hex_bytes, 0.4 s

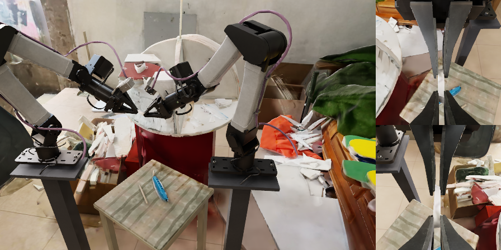R -143 451 821, -87 49 7, 9 1 100, 6. L -189 441 825, 84 54 -9, -9 -2 -100, 4. Camera 1158, 0 52 85, 100 0 0

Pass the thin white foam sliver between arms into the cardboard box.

7FA8017FF800800800BC67FF8028038057FC804FFF
